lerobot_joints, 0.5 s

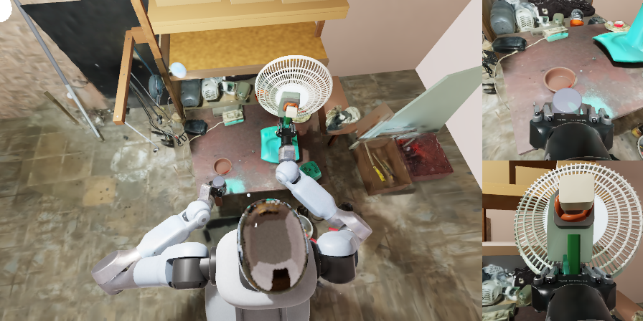R joints -38 58 -10 107 36 -10 50, 653 -181 280, 99 -11 4, -11 -99 2, 34. L joints 61 -29 7 -132 -70 30 -42, 404 161 72, 68 -22 -70, -31 -95 0, 60. Camera -34 52 1243, 43 -1 -90, -5 -100 -2
{"right_j1.pos": -37.9, "right_j2.pos": 58.2, "right_j3.pos": -10.4, "right_j4.pos": 106.8, "right_j5.pos": 35.7, "right_j6.pos": -9.6, "right_j7.pos": 49.8, "right_grip.pos": 32, "left_j1.pos": 60.9, "left_j2.pos": -29.2, "left_j3.pos": 6.8, "left_j4.pos": -131.9, "left_j5.pos": -70.3, "left_j6.pos": 30.0, "left_j7.pos": -42.1, "left_grip.pos": 59}

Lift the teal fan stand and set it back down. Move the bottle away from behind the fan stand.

{"right_j1.pos": -42.3, "right_j2.pos": 52.9, "right_j3.pos": -5.1, "right_j4.pos": 104.5, "right_j5.pos": 36.0, "right_j6.pos": -1.2, "right_j7.pos": 45.6, "right_grip.pos": 0, "left_j1.pos": 50.6, "left_j2.pos": -39.3, "left_j3.pos": 17.5, "left_j4.pos": -128.8, "left_j5.pos": -70.3, "left_j6.pos": 32.9, "left_j7.pos": -49.9, "left_grip.pos": 20}
